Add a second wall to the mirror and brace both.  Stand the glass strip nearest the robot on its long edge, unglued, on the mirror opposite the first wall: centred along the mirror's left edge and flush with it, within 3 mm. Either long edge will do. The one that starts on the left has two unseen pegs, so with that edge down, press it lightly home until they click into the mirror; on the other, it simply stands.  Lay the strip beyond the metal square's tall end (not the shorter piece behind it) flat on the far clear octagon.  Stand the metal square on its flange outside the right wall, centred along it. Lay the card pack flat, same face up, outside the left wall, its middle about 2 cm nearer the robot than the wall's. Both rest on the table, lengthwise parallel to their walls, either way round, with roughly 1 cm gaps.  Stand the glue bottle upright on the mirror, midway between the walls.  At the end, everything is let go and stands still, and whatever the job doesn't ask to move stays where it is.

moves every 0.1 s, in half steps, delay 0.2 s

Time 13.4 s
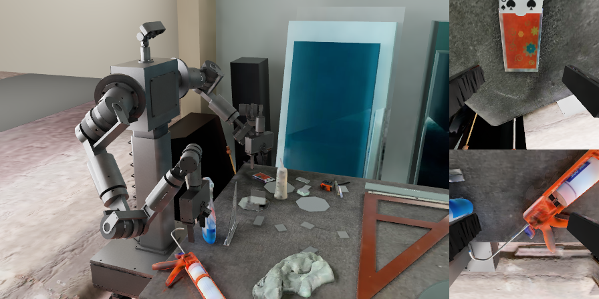C521 R478699561502600500467501405096e426683551 L546714752501600501424501435084e539678820

L501554504500500500493
L499546504
L499534503
L500526500
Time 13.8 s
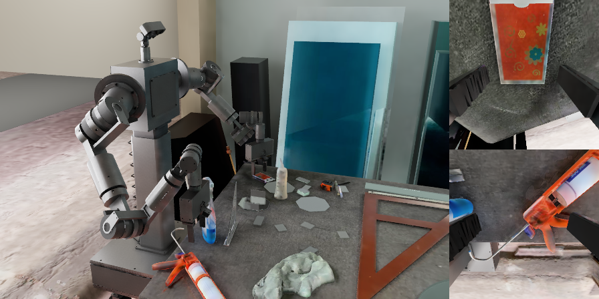C521 R478699561502600500467501405096e426683551 L546724752502600500424501435076e537680824

L499518503
L499508503500500500493
L500502500500500500493
L500500500500500500486
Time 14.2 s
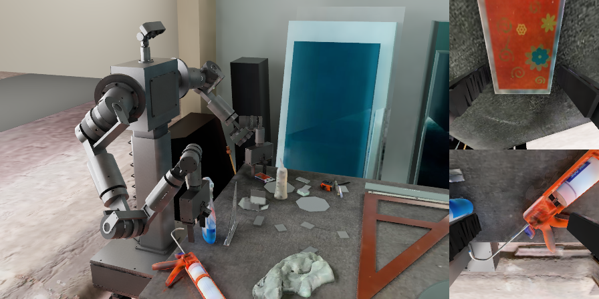C521 R478699561502600500467501405096e426683551 L546728753501600500424501435072e536682826

L500500500500500500486
L500500500500500500486
L500500500500500500486
L500500500500500500486
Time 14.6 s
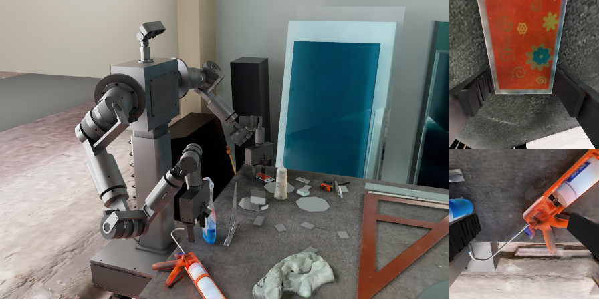C521 R478699561502600500467501405096e426683551 L546728753501600500424501435059e536682826

L500500500500500500493
L500500500500500500493
L500500500500500500493
hold
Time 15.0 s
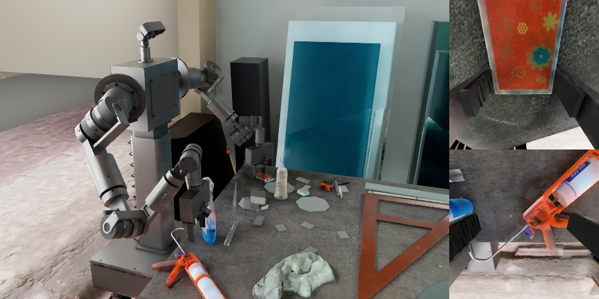C521 R478699561502600500467501405096e426683551 L546728753502600500424501435058e536682825

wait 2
L497488492
L495474485500498500490
L480476439500480500490
L466482398501462502490
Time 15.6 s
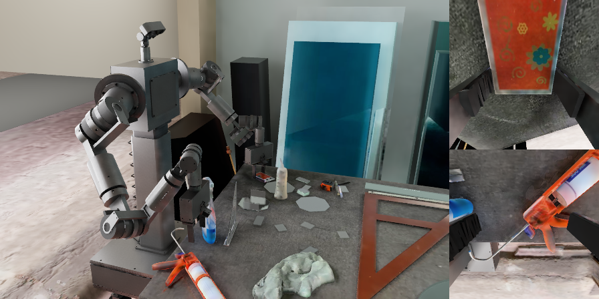C521 R478699561502600500467501405096e426683551 L546726751502600501424502435058e535681820

L457484384501456502490
L455486380500454500490
L457490384500456500490
L459494389500458500490
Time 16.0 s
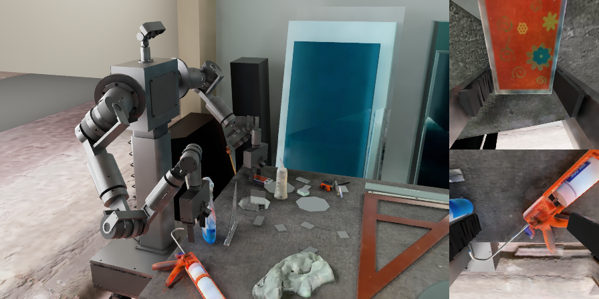C521 R478699561502600500467501405096e426683551 L537723727501600502450502413058e529678801

L467500420498476501490
L479508452500490500490e471492459
L491506480e483498481
L496500495
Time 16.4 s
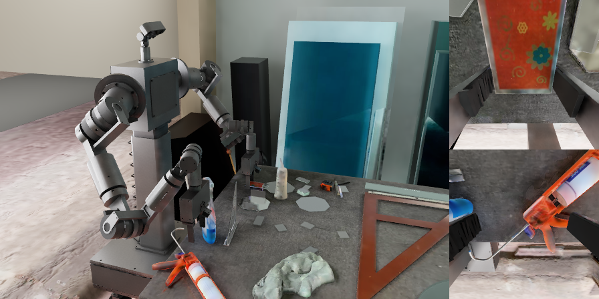C521 R478699561502600500467501405096e426683551 L531723710500600502469502405058e522674785

hold
hold
L501510496
L499522492498498501490
L497520492
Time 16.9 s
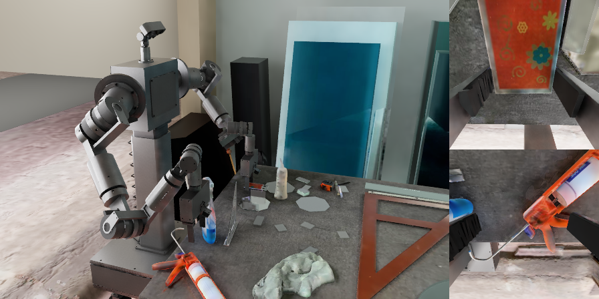C521 R478699561502600500467501405096e426683551 L531724709500600502470502405058e520674783

L498514494
L499510496
L499508498
L499504498
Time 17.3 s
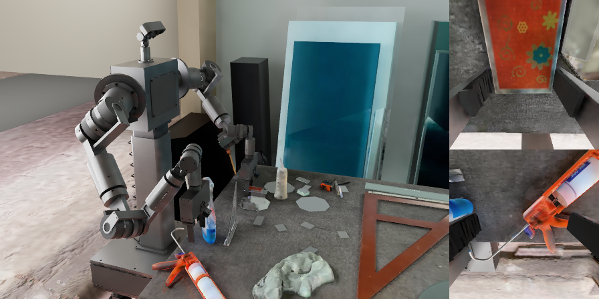C521 R478699561502600500467501405096e426683551 L530728707500600501470501405058e520675783

hold
L500500500500500500514
L500500500500500500513
hold
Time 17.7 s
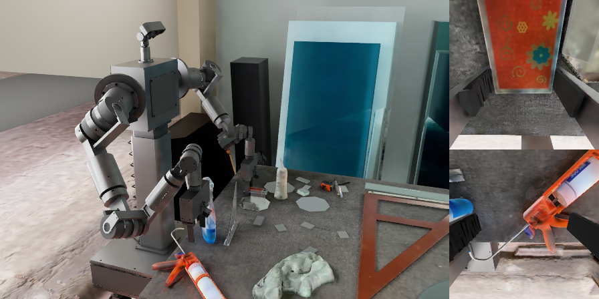C521 R478699561502600500467501405096e426683551 L530728707500600501470501405067e519675783

hold
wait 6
L494472502
L489442504
L506438498487504481500
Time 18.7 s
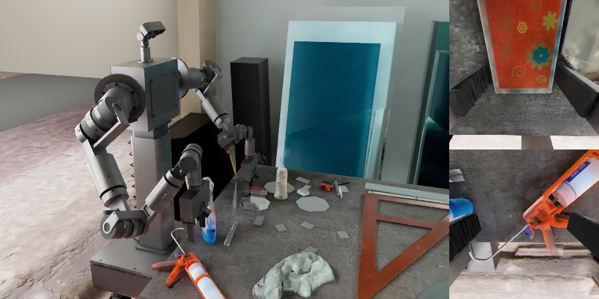C521 R478699561502600500467501405096e426683551 L530726707500600501470501405071e520675783

L523440494476508464500
L537454495470512445500
L549464493463516432500
L548470498464518430512
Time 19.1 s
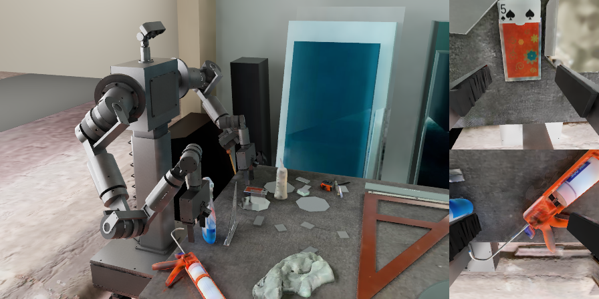C521 R478699561502600500467501405096e426683551 L535713706527595484464495407071e522677790

L547472500466516427512
L545472501468514429514
L547472502470512428511
L546482498477508442505e502518561
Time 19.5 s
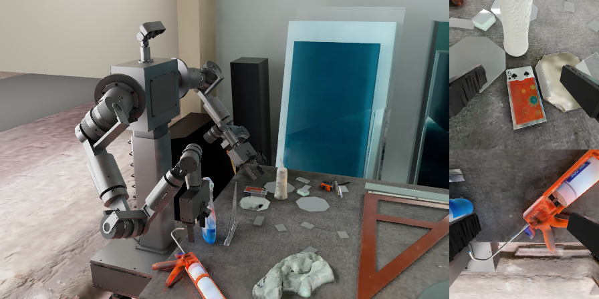C521 R478699561502600500467501405096e426683551 L546705704568558456449494414091e525685807

L543492495485504457500e501510538
L523498498492500477500
L504502501
hold
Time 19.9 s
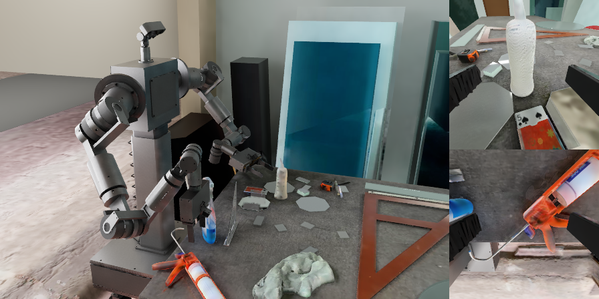C521 R478699561502600500467501405096e426683551 L554701703581526447445501417095e526687818

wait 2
R499502496e494500496
R494508489501496497500e478500487
R488516477501492496500e456500473
R482520466502488493500e435496461
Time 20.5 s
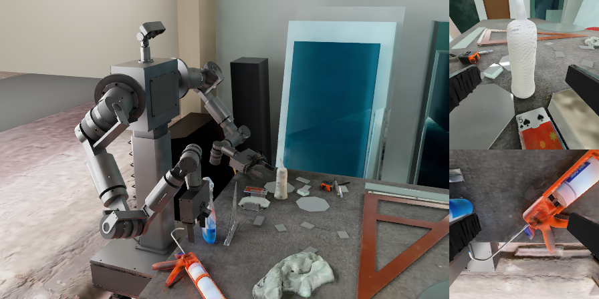C521 R478700560503600501469502405096e422683549 L554701703581526447445501417095e526687818

R476520457503484490500e419488450
R471516453503482490500e405478442
R467508454502480489500e397462437
R467496454502478487500e389446431
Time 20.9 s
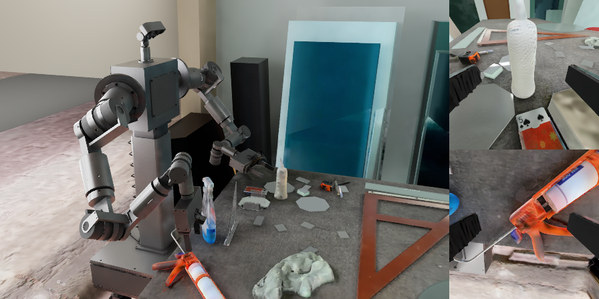C521 R474704552511599504481506402096e406679539 L554701703581526447445501417095e526687818

R469482460501476485500e390426429
R475466471503474484500e395408431
R482452485505472483500e409390435
R492436501504470482500e421372439
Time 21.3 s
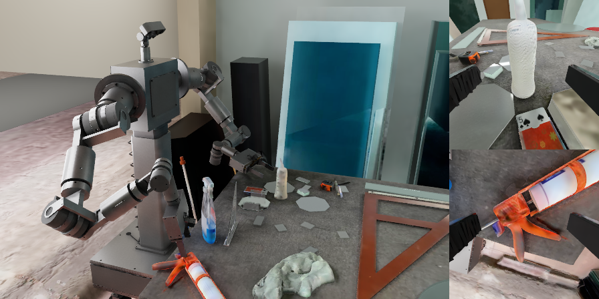C521 R469699546523597510502510401096e384664525 L554701703581526447445501417095e526687818

R500426519505468483500e444360444
R512420538507468485500e466354453
R521416554510470486500e488354462
R531418570512472485500e509356471
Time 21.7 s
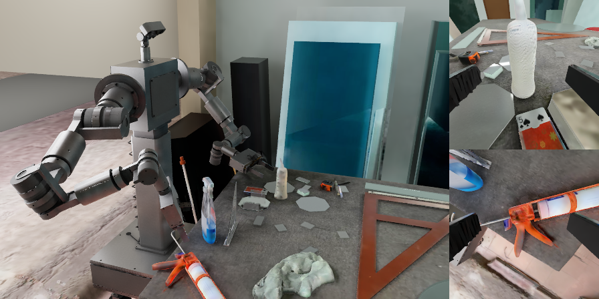C521 R470683551533592523527514405096e372636513 L554701703581526447445501417095e526687818

R532430584513474489500e529372481
R538428588514476491500e545380488
R535442592514478493500e556394495
R533454588513482493500e556412501
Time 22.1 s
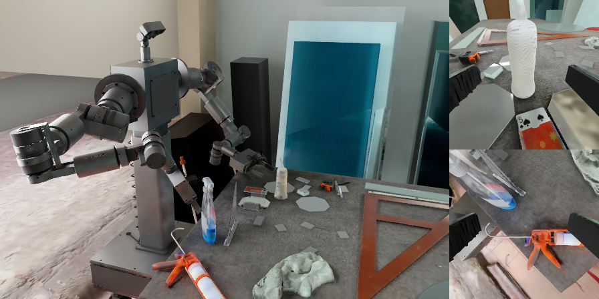C521 R478665569536585540547520414096e376609508 L554701703581526447445501417095e526687818

R530464578511486496500e557430505
R523474566510490499500e549448506
R515482548508494499500e536464506
R508490527e520480503
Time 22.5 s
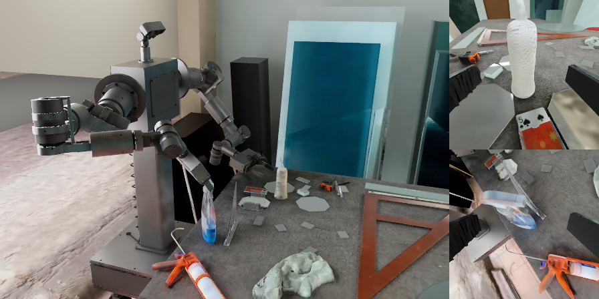C521 R485656587534579552557526422096e387593509 L554701703581526447445501417095e526687818

R503498509e511492502
hold
hold
hold
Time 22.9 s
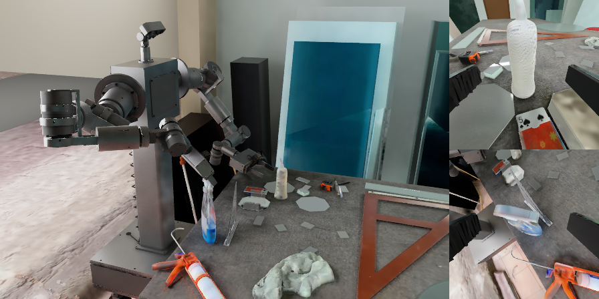C521 R486655590534578553558528423096e392588510 L554701703581526447445501417095e526687818

hold
R512504517497492503500
R525508534493486505500
R545522560482468502493
R562532580472450499493
R566548583467440497467
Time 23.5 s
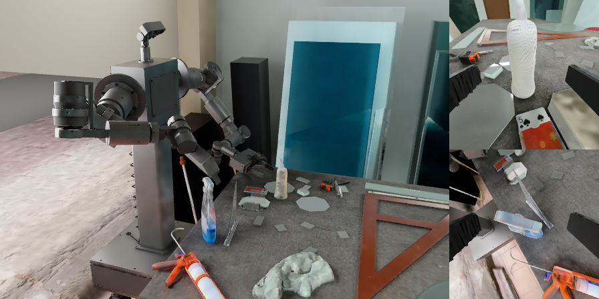C521 R492657598526582552568523430092e408580515 L554701703581526447445501417095e526687818

R564558579464434496469
R556568567466442495475
R554576555469448492482
R530562538483470495494
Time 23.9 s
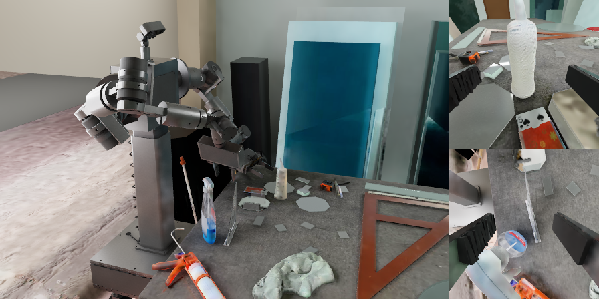C521 R506669614509593537593506464051e441571532 L554701703581526447445501417095e526687818

R512548523496490499500
R503524509
R499506503
hold
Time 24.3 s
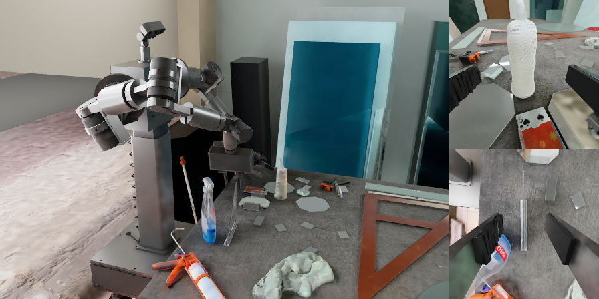C521 R511679620506595530597501477046e455573542 L554701703581526447445501417095e526687818

hold
R503522508498500501488
R503542514498502501488
R502554518500502500488
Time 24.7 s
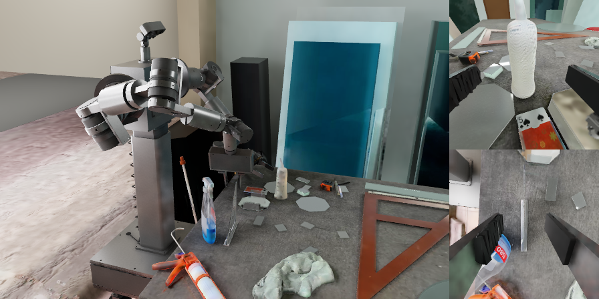C521 R511681621506595530597501477038e457574544 L554701703581526447445501417095e526687818

R503562520500500500491
R502554516
R500542513
R501530508
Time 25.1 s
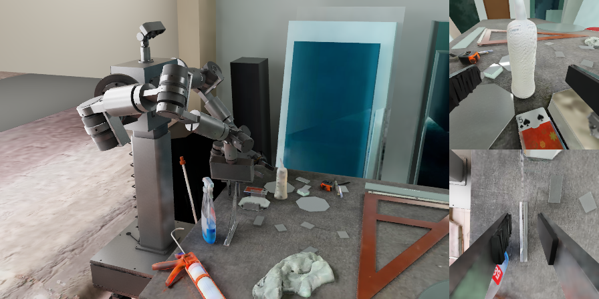C521 R512692624506595530597501477028e462579547 L554701703581526447445501417095e526687818

R499522504
R499512503500500500473
R498502501500500500473
hold
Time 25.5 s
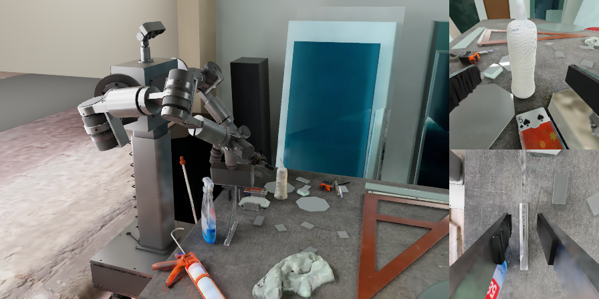C521 R512697626506595530597501477004e464582549 L554701703581526447445501417095e526687818

hold
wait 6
R502486506500494500499
R503474514500486500499
R505476538500454500499
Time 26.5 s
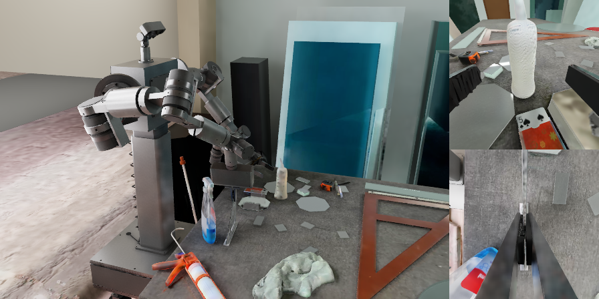C521 R512696626505595530598501479002e465582550 L554701703581526447445501417095e526687818

R507484561500424500499
R507488568500420500499
R508490563500422500499
R506494564503420501499
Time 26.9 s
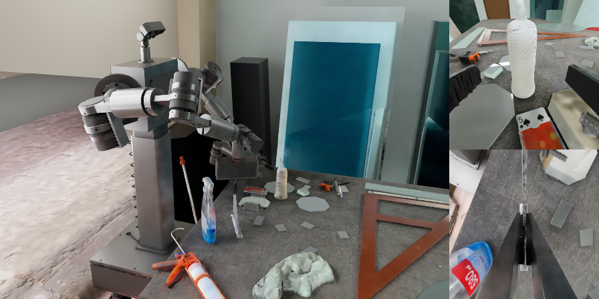C521 R512692636491596528596501527002e472586559 L554701703581526447445501417095e526687818

R508494563501420502499
R508494563500420500499
R506496566502418499499
R507506555500438500499
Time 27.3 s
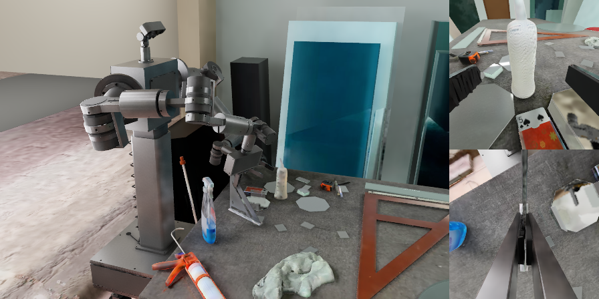C521 R513690649475595517562502579002e481592577 L554701703581526447445501417095e526687818

R507512544500458500499
R502508523500478500499
R500502506
hold
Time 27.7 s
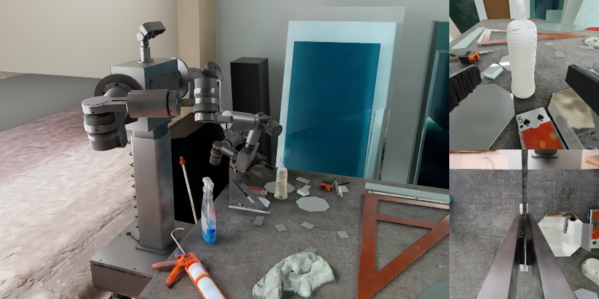C521 R514692658471595508531502595002e485596593 L554701703581526447445501417095e526687818

hold
R502512506
R504524511503502501499
R501522510
R501516508
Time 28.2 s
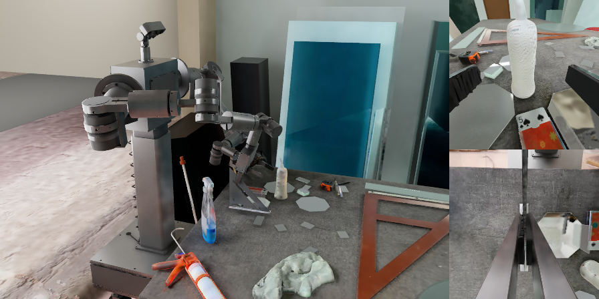C521 R515694659471595508531501595002e486598595 L554701703581526447445501417095e526687818

R500512506
R501510504
R500504500
hold
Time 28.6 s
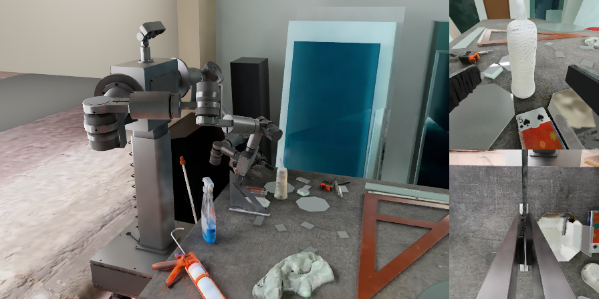C521 R515697660470595509532501595002e486600596 L554701703581526447445501417095e526687818

R500500500500500500525
R500500500500500500525
R500500500500500500508
hold
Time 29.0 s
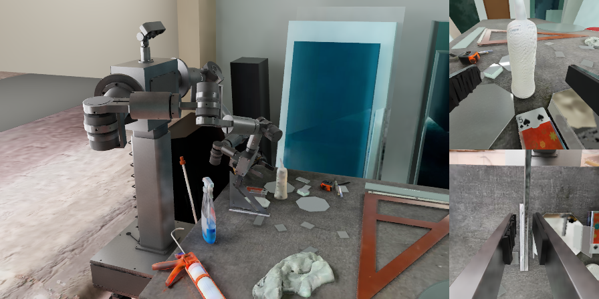C521 R515697660470595509531501595026e486600596 L554701703581526447445501417095e526687818

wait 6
R517474494
R536450489
R541460483499514498500
R540474475499530496500
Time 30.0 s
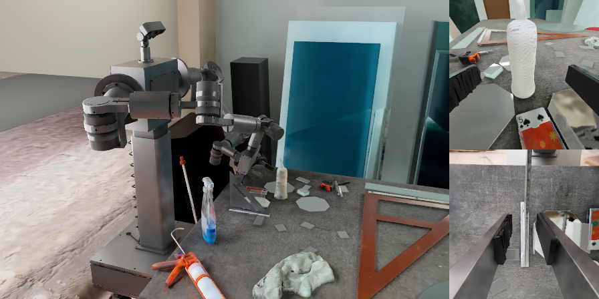C521 R519692658470595509531501595026e486599595 L554701703581526447445501417095e526687818

R533506463504558494500
R526536455508580493500
R523546445512582498510
R523548445517584500510
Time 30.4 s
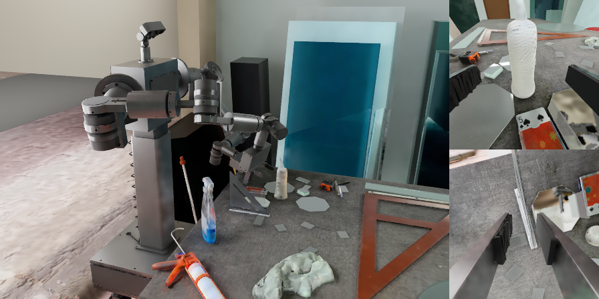C521 R527693652481596522568497573026e483598584 L554701703581526447445501417095e526687818

R523552441518584504513
R523554439520580508511
R523564439524580513512
R521570439525578517510
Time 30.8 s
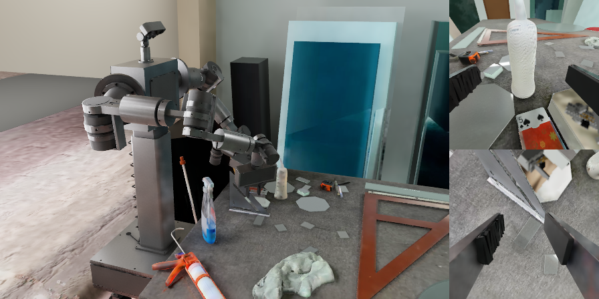C521 R533703641501591542598492516046e476604561 L554701703581526447445501417095e526687818

R514564455519554510500
R507554472512530504500
R504528488507514502500
R499506498
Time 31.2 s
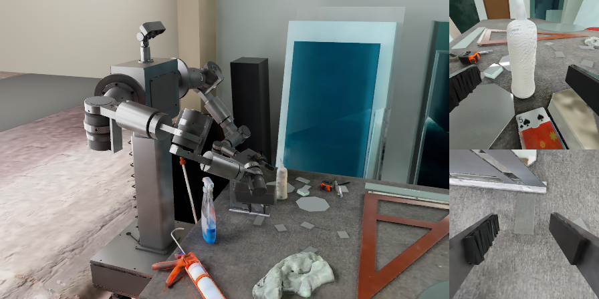C521 R538716631514584552596500473055e469613550 L554701703581526447445501417095e526687818

hold
hold
L523506488501500502493
L544514474499500503493
L554516468498500501486
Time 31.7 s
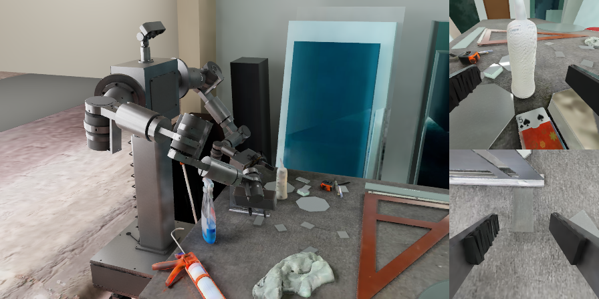C521 R538717631515584553596501472055e468616548 L556702702580527447445501417091e527686817

L559518464500500500486
L554514466500500500494
L543510472
L531508480
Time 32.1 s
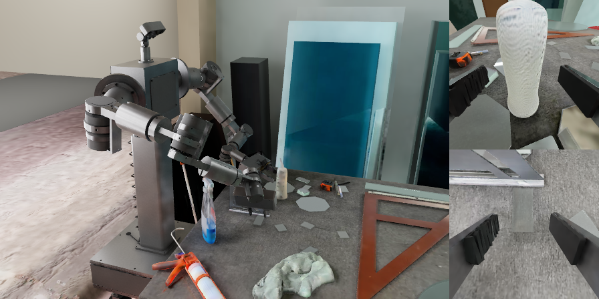C521 R538717631515584553596501472056e468616548 L568706694580527446444500417078e530683814

L521504486
L510502492500500500493
L502500499500500500493
L500500500500500500486
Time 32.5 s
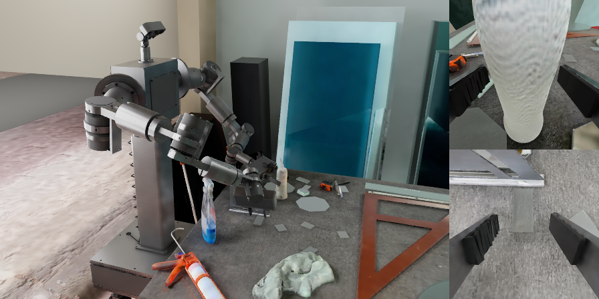C521 R538717631515584553596501472056e468616548 L573707691580527447444500417073e531682811

L500500500500500500486
L500500500500500500486
L500500500500500500486
L500500500500500500486
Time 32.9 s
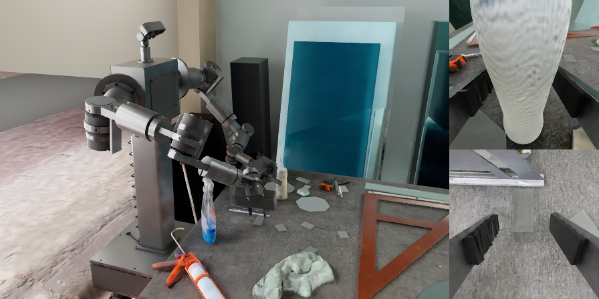C521 R538717631515584553596501472056e468616548 L573707691580527447444500417053e531682811

L500500500500500500486
L500500500500500500486
L500500500500500500486
L500500500500500500493
